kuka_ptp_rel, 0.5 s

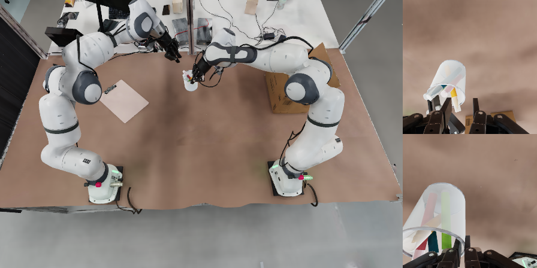R joints 16 27 27 -97 25 133 96, 494 3 250, -16 53 -84, -95 -30 -1, 9. L joints -18 32 -15 -76 -22 112 -98, 599 79 328, -12 -48 -87, 97 -24 -1, 33. Camera -285 -8 1211, 41 -3 -91, -4 -100 1

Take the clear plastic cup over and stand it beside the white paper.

R: PTP_REL {A1 1.49, A2 2.42, A3 -0.51, A4 2.80, A5 -1.15, A6 0.06, A7 1.18}
R: GRIP(0.0)
L: PTP_REL {A1 -0.63, A2 0.85, A3 -0.11, A4 -0.76, A5 0.03, A6 1.79, A7 0.05}
L: GRIP(32.9)
